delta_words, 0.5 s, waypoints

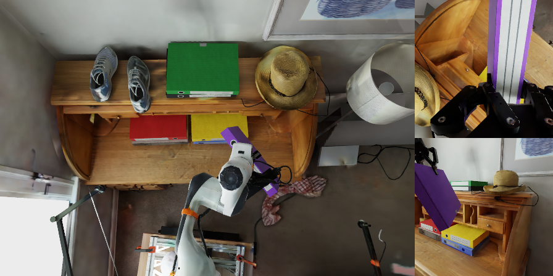R 165 1112 189, 29 91 31, -74 42 -53, 39. Camera 1794, 0 97 25, 100 0 0

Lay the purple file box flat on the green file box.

R left 144 up 110 away 22 tipaway 23 ccw 28 tipright 15 close 39
